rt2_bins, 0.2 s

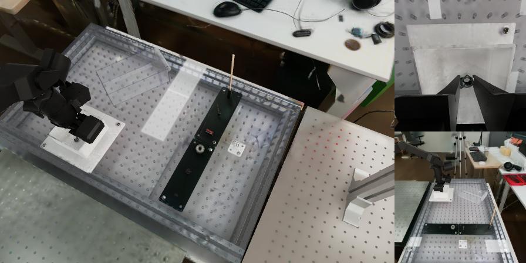R 366 247 36, 7 2 -100, 21 -98 -1, 15. Camera 320 -219 685, 34 29 -89, 64 -77 0

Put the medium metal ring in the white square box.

0 128 128 119 128 128 128 229
